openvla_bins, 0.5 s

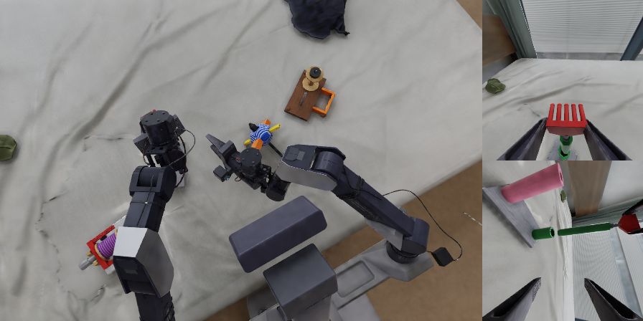R -88 -53 963, -71 -57 41, -14 -46 -88, 60. L -231 -101 829, -44 -52 74, 83 -54 11, 44. Camera 1070, 0 -21 -98

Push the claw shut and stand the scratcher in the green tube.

128 128 128 128 128 128 163 128 132 134 127 128 128 0
